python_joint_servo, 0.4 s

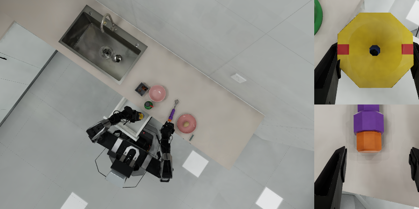R joints 31 116 -55 -13 -16 15, 409 -160 69, 71 8 -70, 11 -99 0, 51. L joints -28 112 -53 -9 -26 32, 338 93 75, 31 -66 -69, -92 -40 -3, 52. Camera 422 -28 1478, 5 3 -100, 49 -87 0
right.servo_j([0.550, 2.026, -0.966, -0.227, -0.279, 0.269])
right.gripper.move(0.051)
left.servo_j([-0.483, 1.952, -0.922, -0.162, -0.462, 0.562])
left.gripper.move(0.052)

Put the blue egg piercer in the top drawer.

right.servo_j([0.562, 2.029, -0.957, -0.237, -0.274, 0.264])
right.gripper.move(0.050)
left.servo_j([-0.455, 2.277, -0.674, -0.698, -0.480, 0.584])
left.gripper.move(0.011)
